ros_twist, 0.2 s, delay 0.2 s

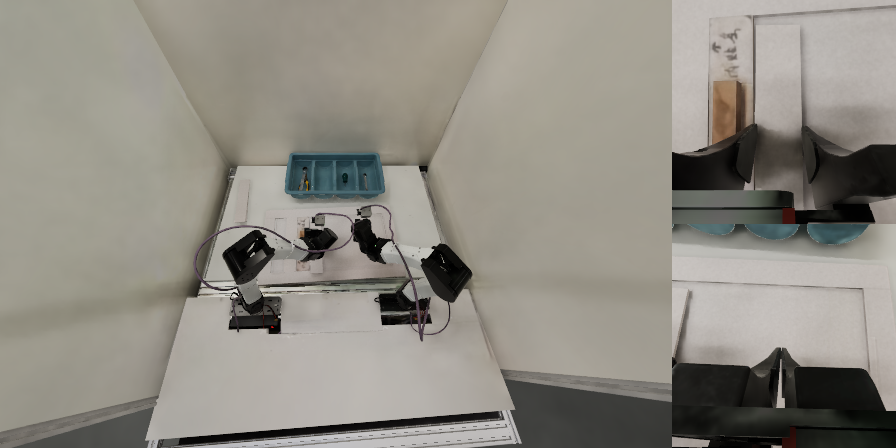R 310 -134 99, 87 4 -48, 5 -100 1, 2. L 289 65 39, 79 7 -61, 3 -100 -8, 53. Camera -181 -1 968, 51 -3 -86, -3 -100 1

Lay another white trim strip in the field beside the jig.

right_twist: {linear: {x: 0.000, y: 0.000, z: 0.000}, angular: {x: 0.00, y: 0.00, z: 0.00}}
right_gripper: {position: 0.002}
left_twist: {linear: {x: 0.000, y: 0.000, z: 0.000}, angular: {x: 0.01, y: 0.00, z: 0.02}}
left_gripper: {position: 0.012}
